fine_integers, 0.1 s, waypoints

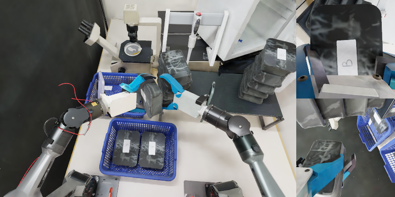R 306 -11 358, 59 77 -23, -37 1 -93, 108. L 296 28 352, 65 -71 -29, 40 -1 92, 123. Camera -81 7 915, 53 3 -85, 6 -100 0
30590,-1140,35820,-16100,8369,-2474,10800,29627,2783,35233,16287,9234,3084,12316

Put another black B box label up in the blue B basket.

26747,-3875,37820,-18827,3471,-6086,10876,29943,4205,35233,19152,5682,6717,10128
